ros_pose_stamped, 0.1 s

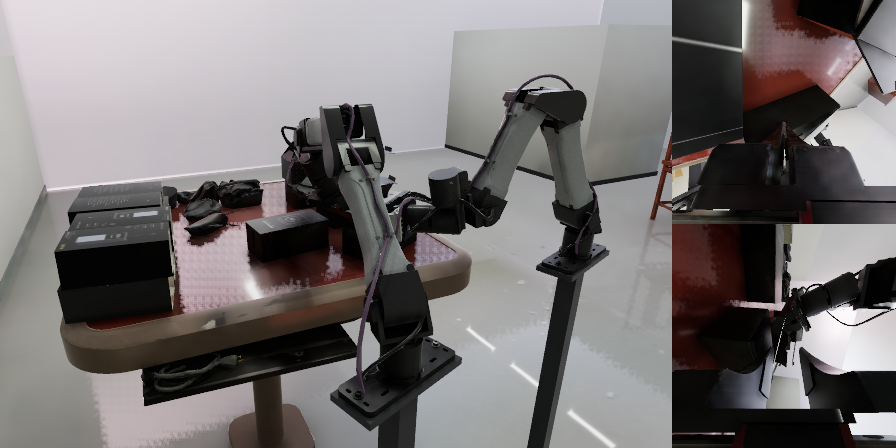R 303 37 118, 94 30 -14, 13 3 99, 40. L 408 19 69, 0 -49 -87, 13 -87 48, 0. Camera -371 769 469, 70 -62 -36, -67 -74 -1
right_pose: {position: {x: 0.3032, y: 0.0367, z: 0.1184}, orientation: {x: 0.448, y: 0.607, z: 0.532, w: 0.385}}
right_gripper: {position: 0.0402}
left_pose: {position: {x: 0.4076, y: 0.0190, z: 0.0693}, orientation: {x: 0.966, y: 0.065, z: -0.019, w: 0.250}}
left_gripper: {position: 0.0000}

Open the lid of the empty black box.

right_pose: {position: {x: 0.3040, y: 0.0360, z: 0.1215}, orientation: {x: 0.445, y: 0.613, z: 0.526, w: 0.386}}
right_gripper: {position: 0.0400}
